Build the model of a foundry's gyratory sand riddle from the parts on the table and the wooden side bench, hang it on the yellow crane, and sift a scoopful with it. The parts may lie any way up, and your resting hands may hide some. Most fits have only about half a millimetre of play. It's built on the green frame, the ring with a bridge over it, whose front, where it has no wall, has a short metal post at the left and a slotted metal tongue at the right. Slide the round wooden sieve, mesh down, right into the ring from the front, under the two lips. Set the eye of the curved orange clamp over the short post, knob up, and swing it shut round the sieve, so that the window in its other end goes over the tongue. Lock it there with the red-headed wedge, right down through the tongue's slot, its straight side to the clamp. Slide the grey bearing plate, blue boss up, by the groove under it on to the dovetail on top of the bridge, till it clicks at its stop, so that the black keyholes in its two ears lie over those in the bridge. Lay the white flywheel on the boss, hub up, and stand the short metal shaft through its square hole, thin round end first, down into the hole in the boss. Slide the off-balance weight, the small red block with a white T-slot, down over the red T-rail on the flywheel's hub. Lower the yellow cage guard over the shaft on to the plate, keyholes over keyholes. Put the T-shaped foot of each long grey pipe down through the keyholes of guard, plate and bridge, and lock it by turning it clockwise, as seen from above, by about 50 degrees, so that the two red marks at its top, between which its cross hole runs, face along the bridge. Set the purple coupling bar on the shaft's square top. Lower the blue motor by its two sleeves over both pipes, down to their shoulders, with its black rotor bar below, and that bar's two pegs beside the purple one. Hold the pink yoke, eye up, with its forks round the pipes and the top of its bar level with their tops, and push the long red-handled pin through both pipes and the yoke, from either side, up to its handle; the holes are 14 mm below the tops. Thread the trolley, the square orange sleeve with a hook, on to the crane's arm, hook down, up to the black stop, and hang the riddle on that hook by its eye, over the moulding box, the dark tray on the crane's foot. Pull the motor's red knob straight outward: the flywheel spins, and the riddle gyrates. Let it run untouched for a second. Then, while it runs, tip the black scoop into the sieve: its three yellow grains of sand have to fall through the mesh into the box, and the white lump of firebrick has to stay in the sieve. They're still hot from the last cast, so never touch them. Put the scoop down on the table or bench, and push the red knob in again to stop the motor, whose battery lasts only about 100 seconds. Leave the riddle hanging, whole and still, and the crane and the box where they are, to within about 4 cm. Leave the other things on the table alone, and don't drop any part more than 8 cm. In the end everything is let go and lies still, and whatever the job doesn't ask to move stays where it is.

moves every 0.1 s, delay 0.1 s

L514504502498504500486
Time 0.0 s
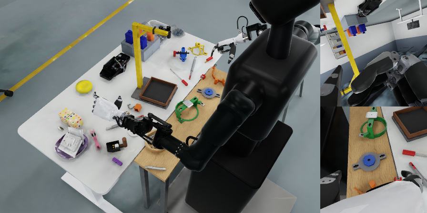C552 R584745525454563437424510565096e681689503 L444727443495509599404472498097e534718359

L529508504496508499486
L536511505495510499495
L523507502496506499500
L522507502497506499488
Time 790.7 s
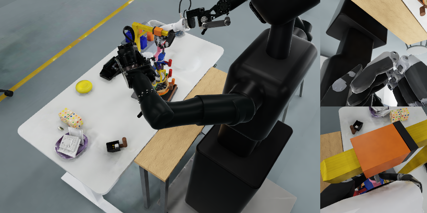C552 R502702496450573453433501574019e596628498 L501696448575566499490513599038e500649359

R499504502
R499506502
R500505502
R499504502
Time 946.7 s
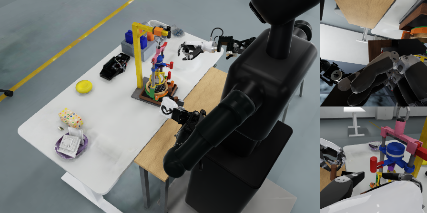C552 R528720499421522442440497580029e646705512 L524746453546524585412520542019e516697345

hold
hold
hold
hold
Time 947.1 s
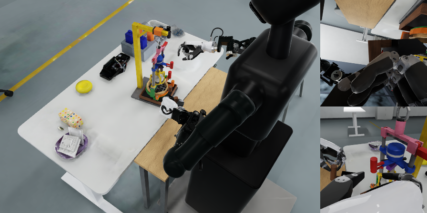C552 R528720499421522442440498580029e646705512 L524746453546524585412520542019e516697345

hold
hold
hold
hold
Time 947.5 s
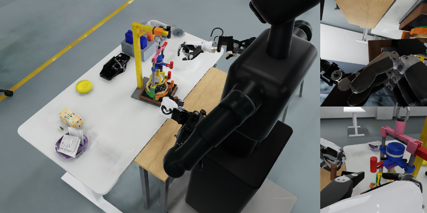C552 R528720499421522442440498580029e646705512 L524746453546524585412520542019e516697345

hold
hold
hold
hold
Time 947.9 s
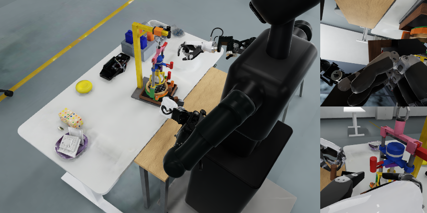C552 R528720499421522442440498580029e646705512 L524746453546524585412520542019e516697345

hold
hold
hold
hold
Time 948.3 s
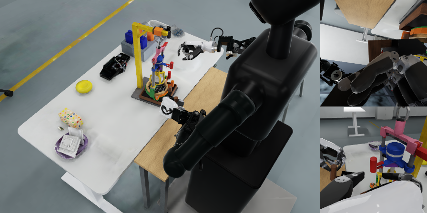C552 R528720499421522442440498580029e646705512 L524746453546524585412520542018e516697345

hold
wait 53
L496502511498500499490
L491504521496499498490
L489502528496498497490
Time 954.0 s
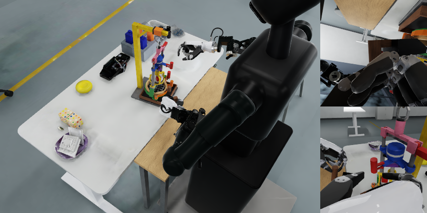C552 R528720499421522442440498580030e646705512 L523747456546526585412522541018e515698348

L489502528496498497490
L490501526496499498490
L490501524496499498490
L491499521497500498490
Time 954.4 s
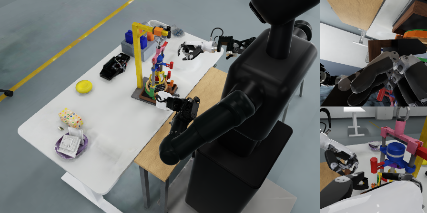C552 R528720499421522442440498580030e646705512 L519748466546529584412529538019e512700359

L491497519499501499490e492494520
L493499518499500498490
L493499518498500498490
L494498514498500497490
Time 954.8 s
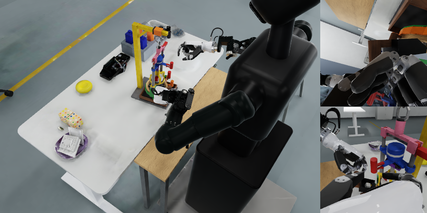C552 R528720499421522442440498580030e646705512 L516748473547530583413533537019e509697367

L495498511498500498490
L495498508496500496490e489482516
L494496507494500494490
L491494507495500496490
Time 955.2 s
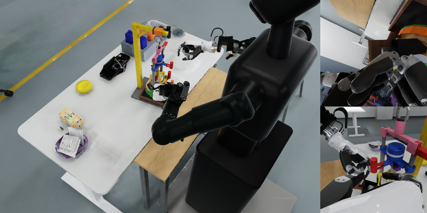C552 R528720499421522442440498580030e646705512 L515748477549531581416541535019e506693374

L493495505495500496490
L496496504494501495490e491477515
L495496505494501496490
L493495506495500496490
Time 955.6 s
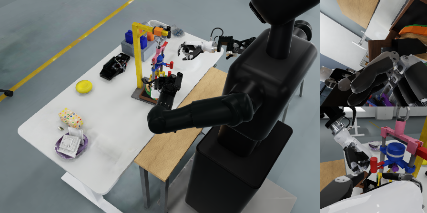C552 R528720499421522442440498580030e646705512 L513747479552534579420551531019e502685379

L495496504495500495490
L495497504495500496490
L496497504496499496490
L496497504496498496490
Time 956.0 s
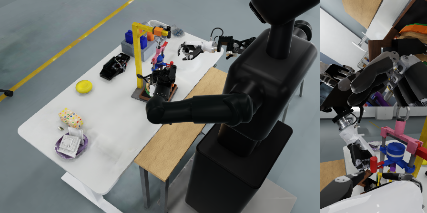C552 R528720499421522442440498580030e646705512 L511745480554535577424559527019e500678384

L497498504496498496490e499482514
L497497505496497497490
L497496505496496497490
L499498504495494496490
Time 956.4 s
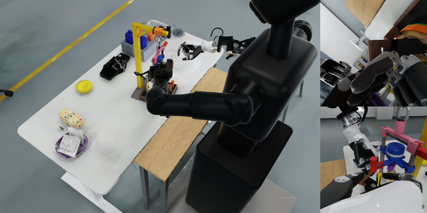C552 R528720499421522442440498580030e646705512 L511744482553536577427565520019e500672389

L498498504496494497490
L498497504496495498490
L498498504496494497490e504484514
L498498504497494497490
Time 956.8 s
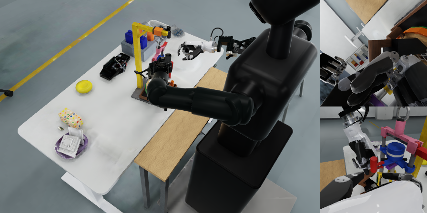C552 R528720499421522442440498580030e646705512 L511744483549538579430571509018e501667395

L497497504497495497490
L498498504496495496490e505486513
L498498504497495497490
L497498504497495497490
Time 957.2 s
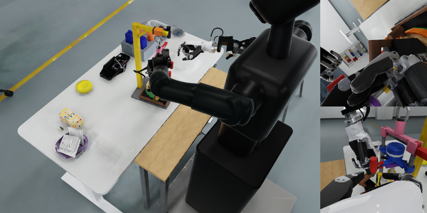C552 R528720499421522442440498580030e646705512 L510743484544539581434575500019e503662399

L498499503497494496490e507487513
L497498504497495497490
L496498504497495497490
L497499503497494496490
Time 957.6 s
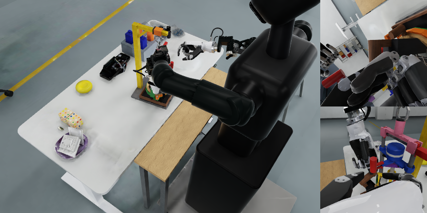C552 R528720499421522442440498580030e646705512 L509742486540540583439579491019e505658404

L497499503497495496490
L497499503497495496490
L496498503497495497490
L497499501498498499490
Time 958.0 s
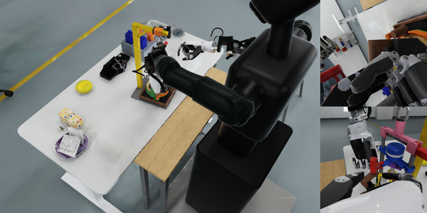C552 R528720499421522442440498580030e646705512 L509742487536540584446583483019e508655409

L498499501
hold
hold
hold
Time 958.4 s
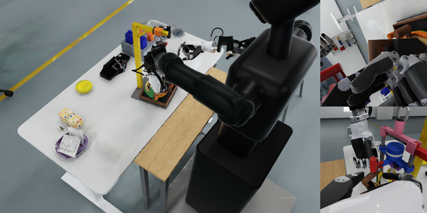C552 R528720499421522442440498580030e646705512 L508742487535541584447582482019e510653411

hold
hold
hold
L501501498502504503490
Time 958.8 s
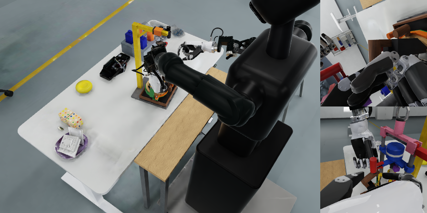C552 R528720499421522442440498580030e646705512 L508742487535541584447582482019e510653411

L502501496504508507490
L503501494505509508490
L503501494505510508490
L502502494505510508490
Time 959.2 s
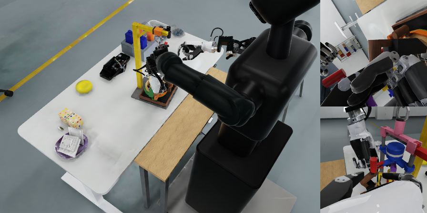C552 R528720499421522442440498580030e646705512 L509742486541540582437578493019e509651409

L502502494506510507490e500492496
L501503493506510507490e499493495
L500503492506510507490
L500503492507510507490
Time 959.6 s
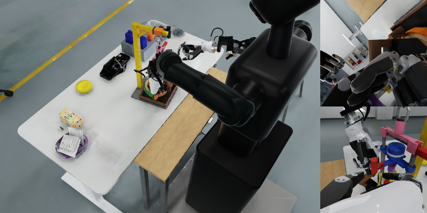C552 R528720499421522442440498580030e646705512 L510743484548538579429570509019e509648407

L501503491507510508490
L503503489507507507490
L505502489507504507490
L508501484507502508490
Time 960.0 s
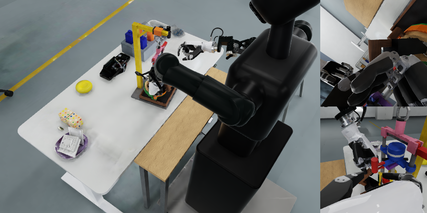C552 R528720499421522442440498580030e646705512 L511744481554536576424560526018e507648404

L511500480508501508490
L512500474506500506490
L513500471505500505490
L512497473504500504490
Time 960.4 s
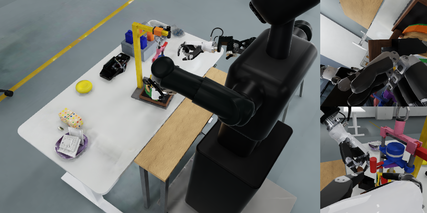C552 R528720499421522442440498580030e646705512 L515744472551534579418548532018e504648399

L510495477503500502490
L507495482502500502490
L504497489
L504497492
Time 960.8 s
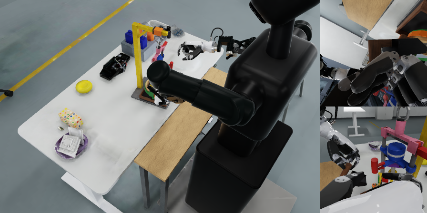C552 R528720499421522442440498580030e646705512 L518742464549533580416543534018e502647394

L503496492502500501490e502495502
L503496492e503494504
L504497492
L504497493501500501490
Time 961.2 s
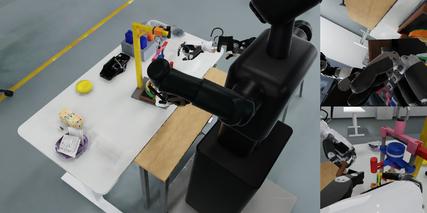C552 R528720499421522442440498580030e646705512 L519741461549532581416542534018e503646394

L502497493502500502490
L503498493e504494507
L503498495
L503498498
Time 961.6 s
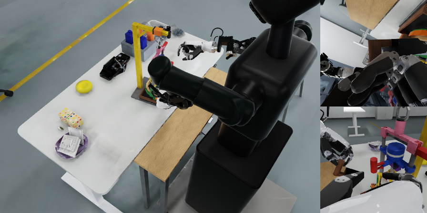C552 R528720499421522442440498580030e646705512 L520740458548532582415540534018e503644395

hold
hold
hold
hold
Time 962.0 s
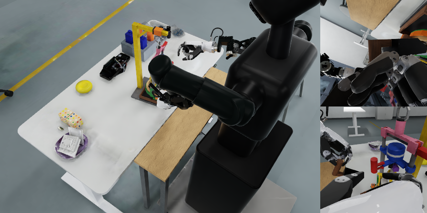C552 R528720499421522442440498580030e646705512 L521740458549532581415540535018e504644395

hold
hold
hold
hold
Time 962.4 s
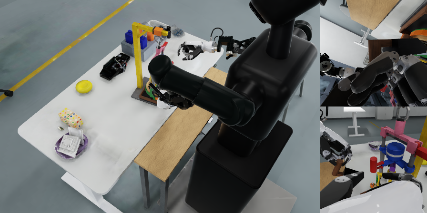C552 R528720499421522442440498580030e646705512 L521740458549532581415540535018e504644395

hold
hold
hold
hold
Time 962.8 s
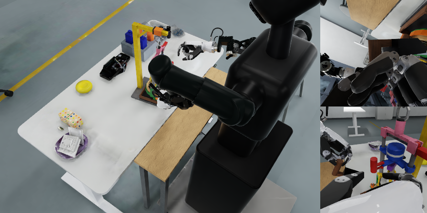C552 R528720499421522442440498580030e646705512 L521740458549532581415540535018e504644395

hold
hold
hold
hold
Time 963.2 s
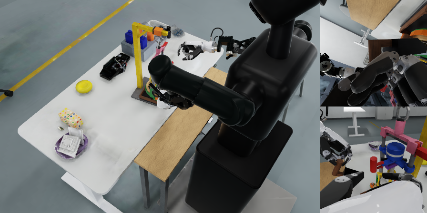C552 R528720499421522442440498580030e646705512 L521740458549532581415540535018e504644395

hold
hold
hold
hold
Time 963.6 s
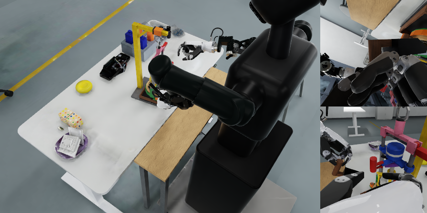C552 R528720499421522442440498580030e646705512 L521740458549532581415540535018e504644395

hold
hold
hold
hold
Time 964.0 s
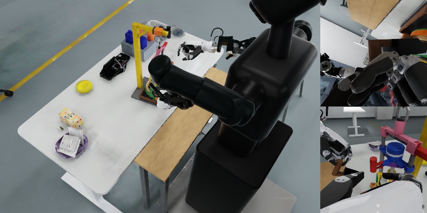C552 R528720499421522442440498580030e646705512 L521740458549532581415540535018e504644395

hold
hold
hold
hold
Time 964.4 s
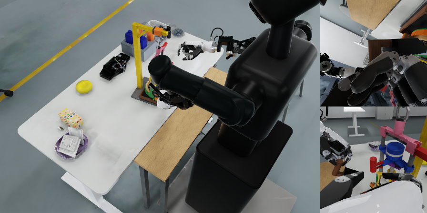C552 R528720499421522442440498580030e646705512 L521740458549532581415540535018e504644395

hold
hold
hold
hold
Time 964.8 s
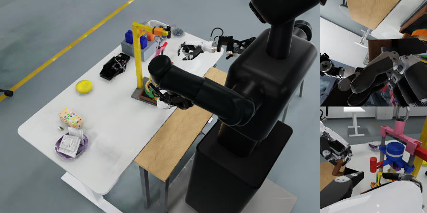C552 R528720499421522442440498580030e646705512 L521740458549532581415540535018e503645394

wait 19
L489508493503501503490
L478515486506502505490
L473521481504501505490
L474521481505502505490
L473521482506502506490e489529470
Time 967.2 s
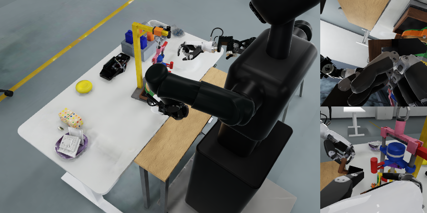C552 R528720499421522442440498580030e646705512 L513744454550528582414531541018e501651390

L474521481505501505490e490529466
L472521480505500505490
L473521481505502506490
L474521481505502505490
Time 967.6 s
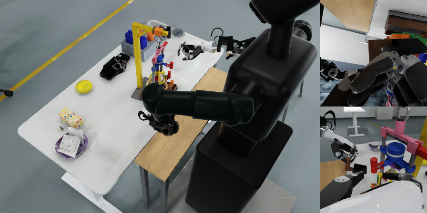C552 R528720499421522442440498580030e646705512 L503752447551525582414519547018e498662379

L474520482505502505490e502531464
L472521480506501506490
L472521480505500505490
L479521483504500504490
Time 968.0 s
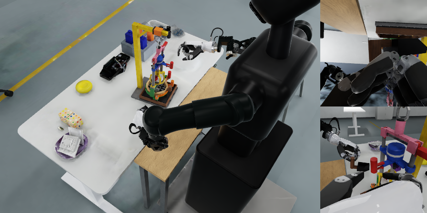C552 R528720499421522442440498580030e646705512 L493759441553522582415508553018e499674367

L483519487503500503490
L486518488502500502490
L490513492
L496512496
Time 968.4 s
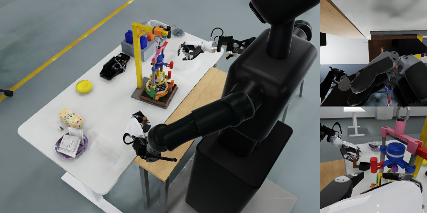C552 R528720499421522442440498580030e646705512 L486765436553521582416501554019e504685359

L500511499e509516494
L501510499e509515494
L499510498
L500510499
